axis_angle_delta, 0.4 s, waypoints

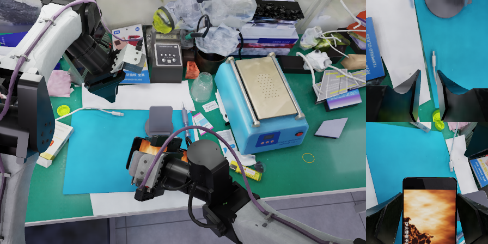R 248 -16 94, 50 79 -36, 81 -28 52, 78. L 428 57 73, -21 -58 -79, -98 17 13, 23. Camera -5 3 725, 47 -16 -87, -7 -99 14

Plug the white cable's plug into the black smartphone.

right position: 0.9 -0.2 -2.5; rotation: -0.55 -0.80 0.25 31.1; gripper: 3.7
left position: -2.2 0.3 -0.4; rotation: 0.16 0.99 0.05 6.2; gripper: 2.2
